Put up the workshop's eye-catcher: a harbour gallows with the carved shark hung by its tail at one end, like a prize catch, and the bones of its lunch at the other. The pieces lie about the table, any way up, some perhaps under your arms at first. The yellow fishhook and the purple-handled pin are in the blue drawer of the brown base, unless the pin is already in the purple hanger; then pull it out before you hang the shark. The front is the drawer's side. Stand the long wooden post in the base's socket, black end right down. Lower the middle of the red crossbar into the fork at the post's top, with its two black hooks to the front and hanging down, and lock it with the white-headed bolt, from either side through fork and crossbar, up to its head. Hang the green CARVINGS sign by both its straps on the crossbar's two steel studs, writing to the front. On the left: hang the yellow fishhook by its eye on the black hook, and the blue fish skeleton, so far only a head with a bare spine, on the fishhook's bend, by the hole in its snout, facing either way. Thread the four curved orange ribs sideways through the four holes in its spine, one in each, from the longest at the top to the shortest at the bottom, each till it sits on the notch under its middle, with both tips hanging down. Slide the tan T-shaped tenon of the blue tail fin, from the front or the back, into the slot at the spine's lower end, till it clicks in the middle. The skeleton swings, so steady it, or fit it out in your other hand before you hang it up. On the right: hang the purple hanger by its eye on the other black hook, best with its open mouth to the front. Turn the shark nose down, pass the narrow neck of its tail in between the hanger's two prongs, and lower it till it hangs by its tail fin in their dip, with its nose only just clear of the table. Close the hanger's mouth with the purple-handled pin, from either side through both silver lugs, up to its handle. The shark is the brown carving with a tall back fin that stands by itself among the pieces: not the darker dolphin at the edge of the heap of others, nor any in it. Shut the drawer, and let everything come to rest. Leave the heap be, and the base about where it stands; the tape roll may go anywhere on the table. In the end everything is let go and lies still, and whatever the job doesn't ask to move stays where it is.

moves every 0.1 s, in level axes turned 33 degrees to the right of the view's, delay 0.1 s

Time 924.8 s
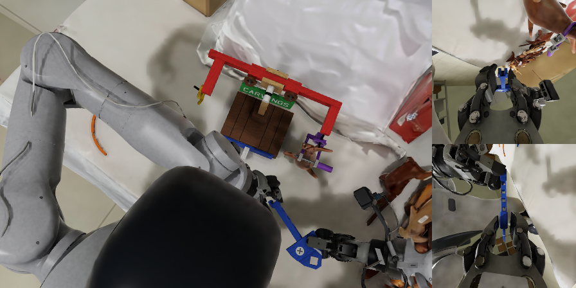C568 R545624267414540469532591527020e629552232 L522631275555582517531462587020e408577263

R499500499500500500485
R499500500500500500485
R499499500500500500485
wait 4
L500499500500500500519
L500499500500500500519
L500500500500500500515
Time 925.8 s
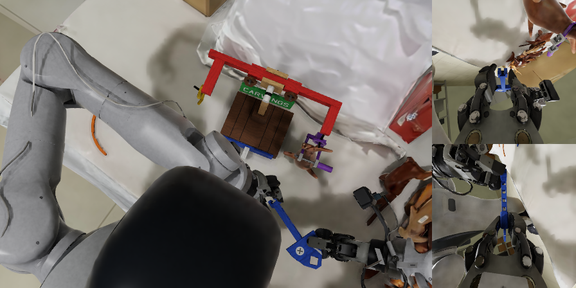C568 R545624267414540468532591527016e629552232 L522631275554582517531462587028e408576263

hold
hold
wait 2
L491486497
L481472494
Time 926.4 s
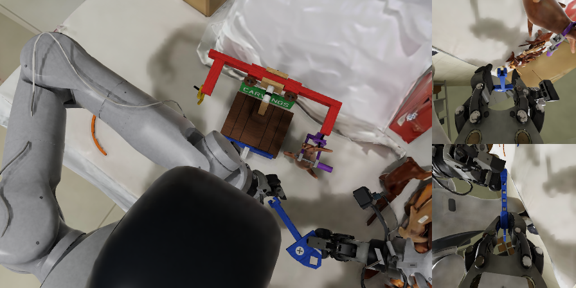C568 R545624267414540468532591527016e629552232 L522630275554582516531462587037e407576262

L466478491501501500495
L455492486501501501495
L452514486501502503500
L453529488501504505500
